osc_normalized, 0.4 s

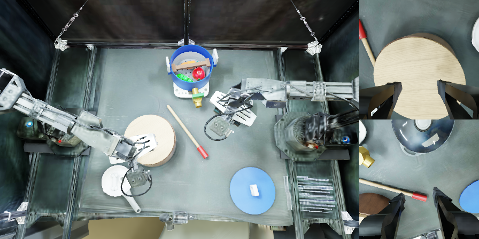R 31 -146 150, -11 8 -99, -57 -82 -1, 43. L -85 141 166, 10 -19 -98, -34 92 -21, 45. Camera -211 12 924, 29 1 -96, 2 -100 0

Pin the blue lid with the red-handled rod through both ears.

[-0.253, -0.133, -0.046, -0.017, -0.034, 0.211, -0.40, 0.104, -0.263, 0.025, 0.068, 0.012, 0.099, -0.45]
